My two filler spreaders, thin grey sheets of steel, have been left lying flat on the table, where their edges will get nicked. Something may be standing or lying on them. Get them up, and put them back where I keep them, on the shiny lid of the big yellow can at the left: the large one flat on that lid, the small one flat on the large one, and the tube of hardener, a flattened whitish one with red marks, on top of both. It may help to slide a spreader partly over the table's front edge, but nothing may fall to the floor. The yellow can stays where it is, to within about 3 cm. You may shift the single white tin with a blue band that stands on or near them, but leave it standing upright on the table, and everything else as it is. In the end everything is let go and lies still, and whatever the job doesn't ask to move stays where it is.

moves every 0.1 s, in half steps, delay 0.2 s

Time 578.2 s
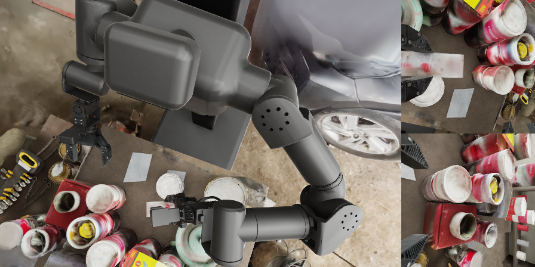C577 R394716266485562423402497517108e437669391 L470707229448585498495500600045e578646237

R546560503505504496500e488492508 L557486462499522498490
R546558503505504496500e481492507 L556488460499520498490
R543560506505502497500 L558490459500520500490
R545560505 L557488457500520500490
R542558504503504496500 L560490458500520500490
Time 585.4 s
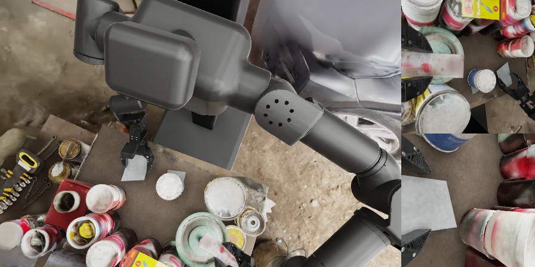C577 R425756265482570431403497522095e428673385 L514696198456585528554500584045e597625245

R499496498
R500494496
R500494496
R499496498
hold
hold
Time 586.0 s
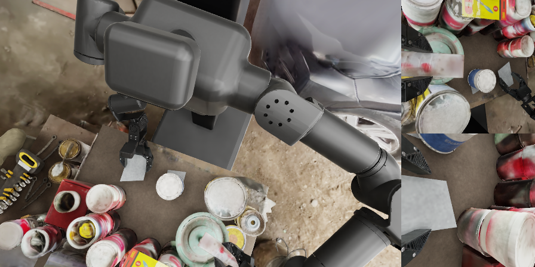C577 R425756266482570431403497522095e427672386 L514696198456585528554500584045e597625245

R515468490499488498490
R533436482499478498490
R543412475497470499490
R548406475497468499490
R549404472497466499490
R550402470497466499490
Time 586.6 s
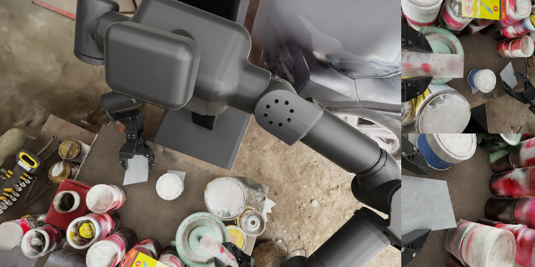C577 R432743263494570429400498507095e421670386 L514696198456585528554500584045e597625245

R545412470497470499490e469512468
R546422471497472499490e478518459
R547436473497476499490
R547442473496478500490
R553452477497478499490
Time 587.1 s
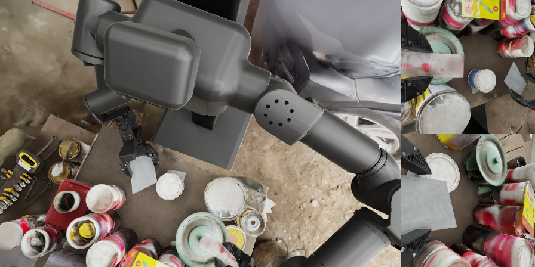C577 R444723258514570430402500480095e412672379 L514696198456585528554500584045e597625245

R558456477497478499490
R561462475497478499490
R563466474497480499490
R566470475497480499490
R570474475499480498490
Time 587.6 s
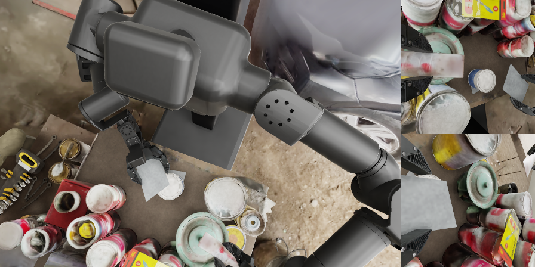C577 R457714253527570434408499462095e409677366 L514696198456585528554500584045e597625245

R569482478499482498490
R571484477497482499490e503514428
R571490482500482500490e504510429
R565494478498484501490
R569494478497486499490
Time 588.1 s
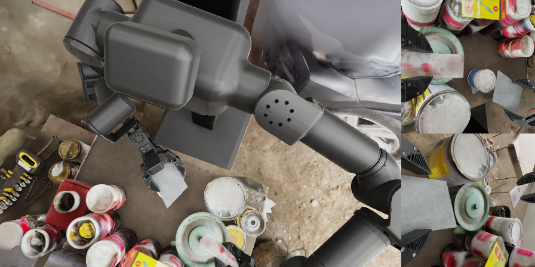C577 R476709248538570439416500446095e412683348 L514696198456585528554500584045e597625245

R570498480500486500490
R571496482500484500490
R568496481500484500490e510498433
R569498483500484500490e508494434
R565496478498486501490
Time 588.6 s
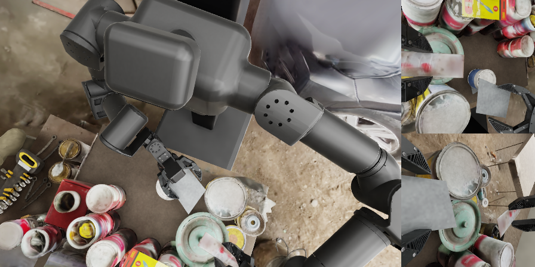C577 R493709244546570445423500436095e417684333 L514696198456585528554500584045e597625245

R570496480498484501490
R571496482500484500490
R569496483499484498490
R571496482499484498490e508478434
R569500483498486501490e509474429
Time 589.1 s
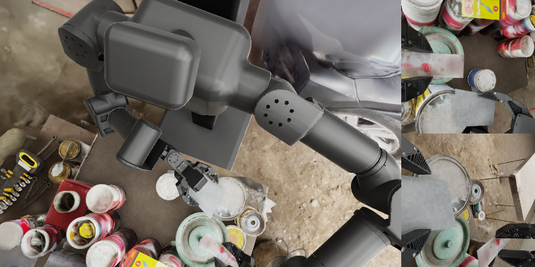C577 R510709239553569451432500427095e422682318 L514696198456585528554500584045e597625245

R565498478497486504490
R561506484499486503490
R558514486500486500490
R532528493500492500490e492480469
R510534498e482486484
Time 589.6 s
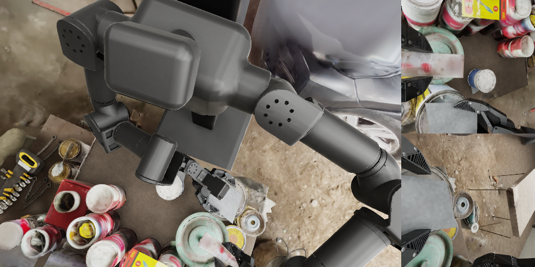C577 R524710235558569457440500420095e425678306 L514696198456585528554500584045e597625245

R495532498
R497520499
R501506502500500500514
R500504500500500500512
R500502500500500500509e495496494
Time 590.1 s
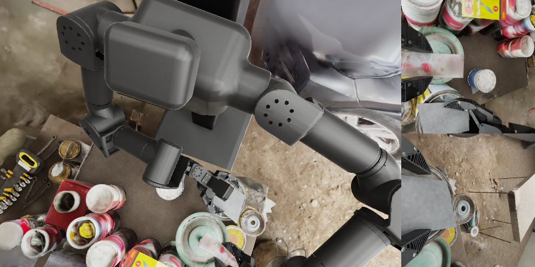C577 R527715235559569458442499419096e423676303 L514696198456585528554500584045e597625245

hold
hold
hold
hold
R501498502
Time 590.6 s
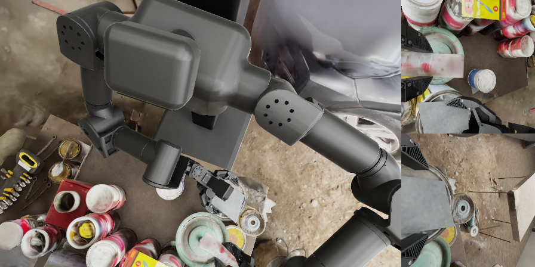C577 R527715234559569457442499419106e422675302 L514696198456585528554500584045e597625245

R501494502
R495462504
R491428504
R499442498e500488482
R505476496e496490486
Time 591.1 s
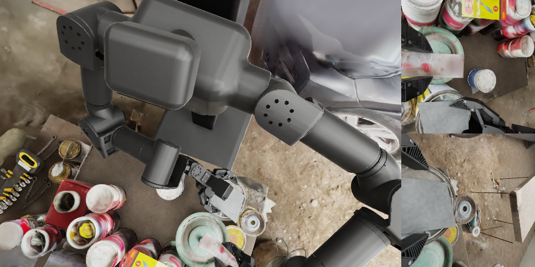C577 R525710236558570459442499418106e422675301 L514696198456585528554500584045e597625245

R497498495
hold
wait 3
R479502508500504500500
R457504516500510500500
R440506524500514500500
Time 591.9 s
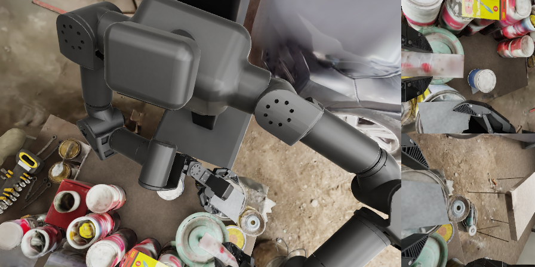C577 R525706236558569457442499419106e421674301 L514696198456585528554500584045e597625245

R438504527499516498500e450510548
R436506528499516498500e444504549
R433508527497516499500
R439506529497516499500
R437504530499516498500
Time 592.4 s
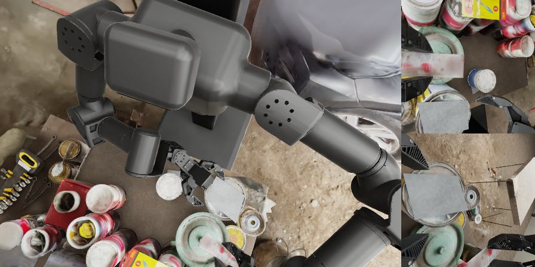C577 R509708242552568448431498428106e410676313 L514696198456585528554500584045e597625245

R436506528499518498500
R435508526500518500500
R439514529499518498500
R438516527497520499500
R439526534500520500500
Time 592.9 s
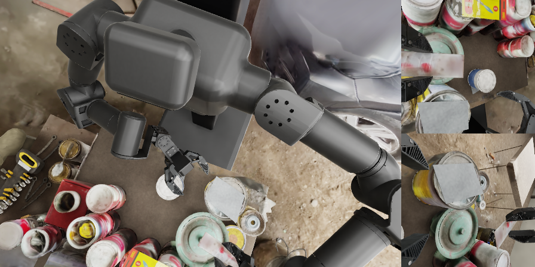C577 R494709247544567440421497439106e401677328 L514696198456585528554500584045e597625245

R444530536499522498500
R447540534499524498500
R455548537501524497500
R462556536502524499500
R465562534500526500500
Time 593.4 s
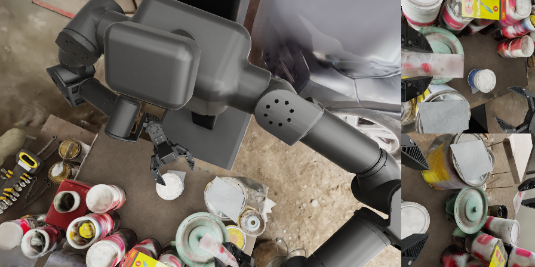C577 R477716253530564429409497459106e394673348 L514696198456585528554500584045e597625245

R475568532499526498500e528506564
R482574533501524497500e538510557
R490574529503524496500
R491570522501526497500
R499544516501516497500
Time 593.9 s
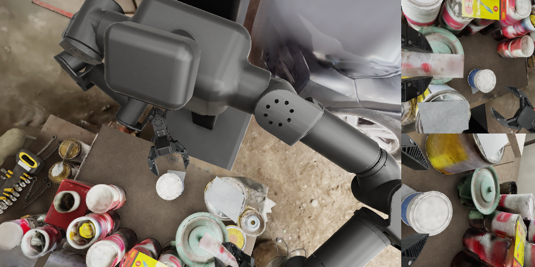C577 R470730258515562423402496478106e398673361 L514696198456585528554500584045e597625245

R501538517502512499500
R495536509497514499500
R499542512499514498500
R501530511502510499500
R502522508500508500500
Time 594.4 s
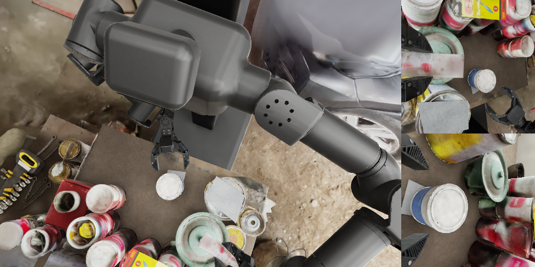C577 R467741261503561421400497494106e405675366 L514696198456585528554500584045e597625245

R500518504499508498500
R501518506501506497500
R500514504500506500500
R499512503e519504511
R501512502499504498500
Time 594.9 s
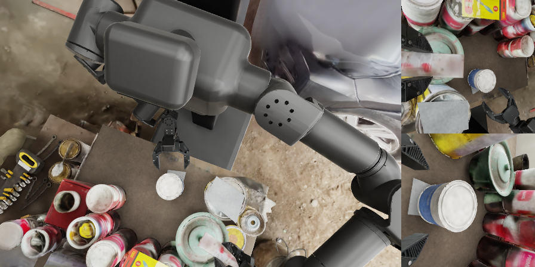C577 R467747263498561421400497500106e409677367 L514696198456585528554500584045e597625245

R499512503499506498500
R499510503
R501506502
hold
hold
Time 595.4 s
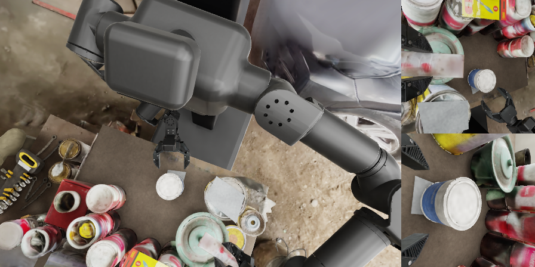C577 R466750264495560421400497504106e412678369 L514696198456585528554500584045e597625245

R504498498
R504498498
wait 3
R500508478
R501518455
R497514446
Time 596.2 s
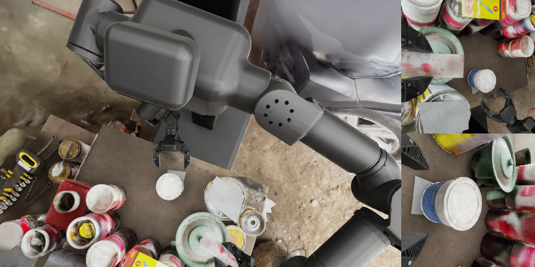C577 R467751263496561421400498504106e413679367 L514696198456585528554500584045e597625245

R496508449
R495504458
R496500464
R496498469
R498498468
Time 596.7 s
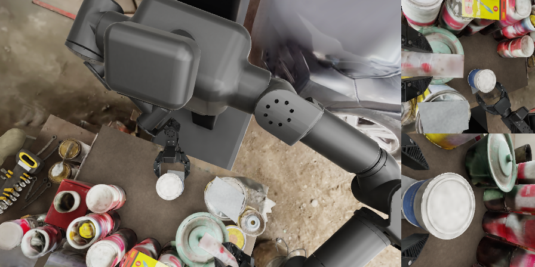C577 R466753252495560421400498504106e416682362 L514696198456585528554500584045e597625245

R497498479500500500491e513506494
R498498490500500500491e510502502
R497498499500502500492
hold
hold
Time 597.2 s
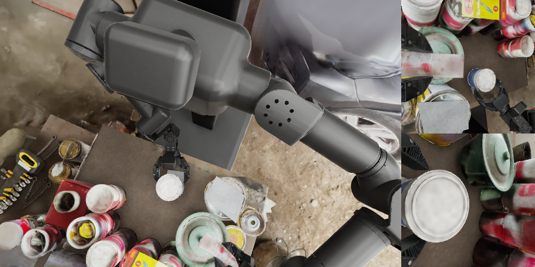C577 R466753248495561421400498504106e418683360 L514696198456585528554500584045e597625245

R499498498500500500470
hold
hold
hold
hold
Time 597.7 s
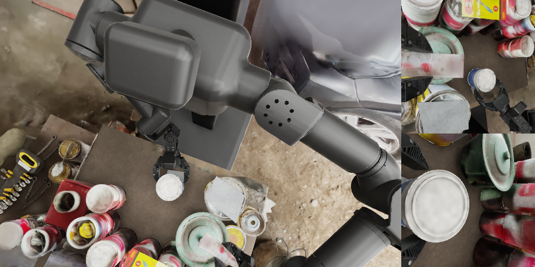C577 R466753248495561421400498504106e418683360 L514696198456585528554500584045e597625245

R500492500
R500484500
R499468498
R501458497
R500470496
R499488498
hold
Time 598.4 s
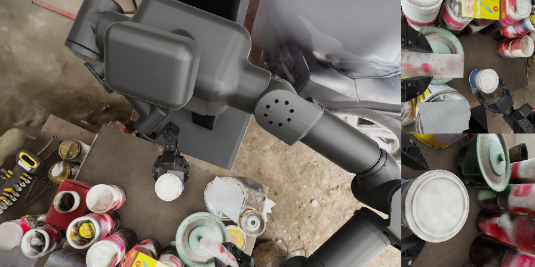C577 R466747248495561421400497504106e417682360 L514696198456585528554500584045e597625245

hold
R501496497
R501496497
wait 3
R491500480500502500490
R482500462500504500490
R474498446498506501490
R472498440498506501490
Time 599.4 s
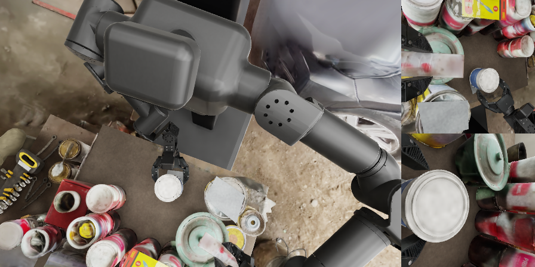C577 R464747245494561421400498505106e417683358 L514696198456585528554500584045e597625245

R471498439500506500490
R471498439498506501490
R472496436497506499490e519510466
R473498440499506498490e519510465
R472504445500508500490
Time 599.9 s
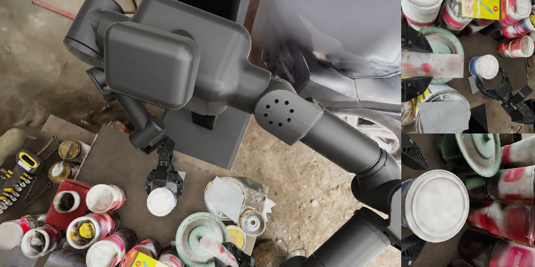C577 R458747231490561421401498510106e419685350 L514696198456585528554500584045e597625245

R474512450
R488522470
R496526486
R501520497
R504512498
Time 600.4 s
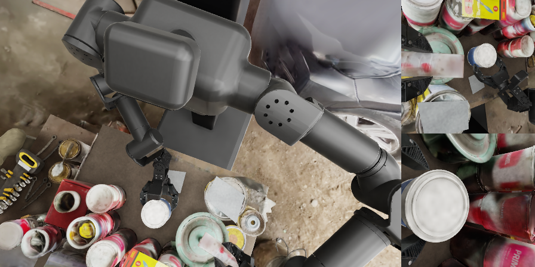C577 R453750222487561422401498514106e422686344 L514696198456585528554500584045e597625245

R505502496498500501514
R504500498
R504498498e492498493
Re492498493
R502506504
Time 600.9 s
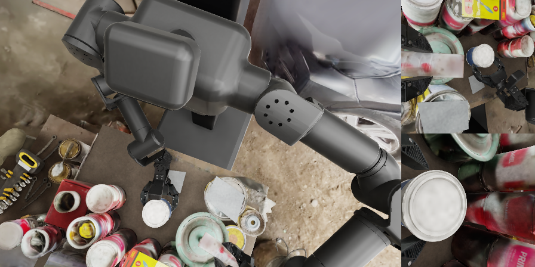C577 R453752221487560421401498515107e423686343 L514696198456585528554500584045e597625245

R503510505
R503506516
R505502529
R506498535
R505498533
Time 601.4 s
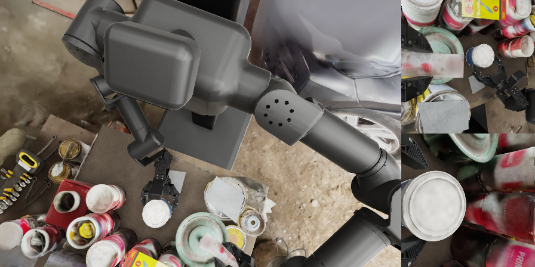C577 R453751223487560421401497514107e422686344 L514696198456585528554500584045e597625245

R503496530
R503496525
R502498519
R503498516
R501498515
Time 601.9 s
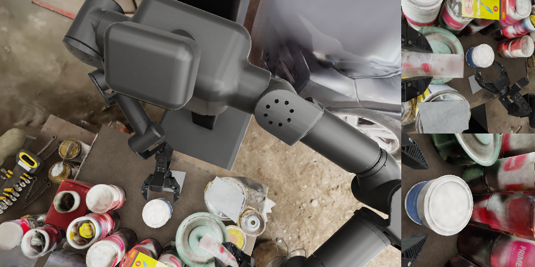C577 R454750229487560421401497514107e420685349 L514696198456585528554500584045e597625245

R501498515
R501498515
R502498513
R502500508
R500502504
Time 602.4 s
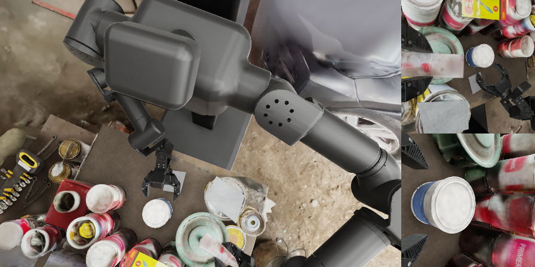C577 R455749232487560421401497514107e420685351 L514696198456585528554500584045e597625245

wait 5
R512512516504502498500
R524522531505504497500
R538530546509506496500
R541532549510506498500
R528520531506504499500
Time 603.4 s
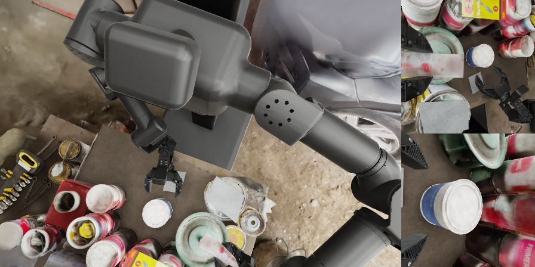C577 R457752237486562423401498516107e421685353 L514696198456585528554500584045e597625245

R524518526504502498496
R521516525504504498500
R525520530506504499500
R520512519
R516510515504502498500
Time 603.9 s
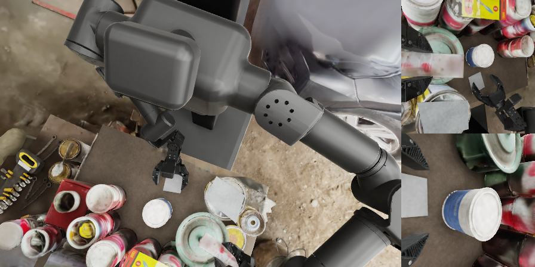C577 R463757245483566427402497520105e426686356 L514696198456585528554500584045e597625245

R514510515
R515508513
R512508512502502499500
R511506508
R511504508e495500494
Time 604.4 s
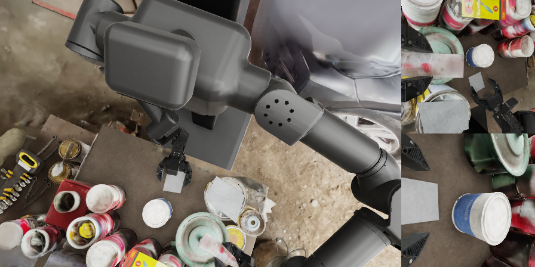C577 R466760249482568429402497522104e429686358 L514696198456585528554500584045e597625245

R509506509502500499500e492500493
R504504505
hold
hold
hold
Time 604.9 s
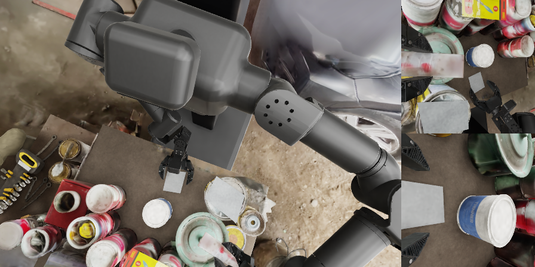C577 R468761251482569430403498522104e429686357 L514696198456585528554500584045e597625245

hold
R498504496
R498508492
R499508489500502500500
R501502488
R499504489
R497506488
R499506489e492502484
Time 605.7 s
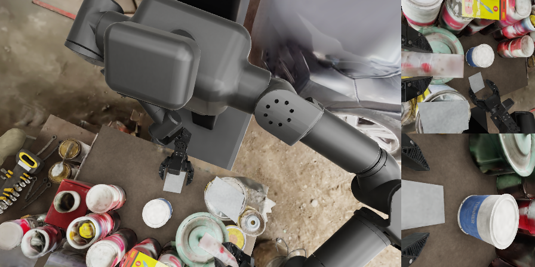C577 R467763250481569430403497523104e429686355 L514696198456585528554500584045e597625245

R500506491e492502484
R498508492
R498508496
R503504496
R505504497
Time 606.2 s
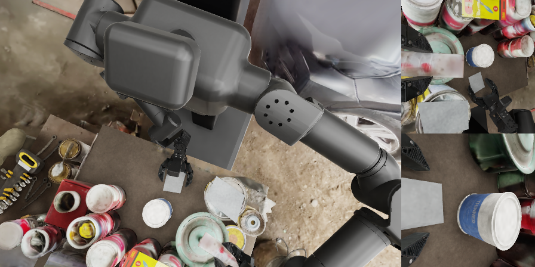C577 R466765249481569430403497523104e429687353 L514696198456585528554500584045e597625245

R505504497
R505502497
R505502496e492500488
R505502496e491500486
R500504496
